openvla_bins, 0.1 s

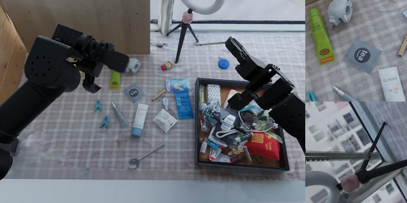R 272 -205 772, -21 -73 65, -84 -21 -50, 12. L -164 -100 776, 5 11 99, -38 92 -9, 108. Camera 863, 2 -42 -91

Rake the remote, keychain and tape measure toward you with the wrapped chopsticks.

118 134 130 121 113 143 0 128 128 128 128 128 128 255
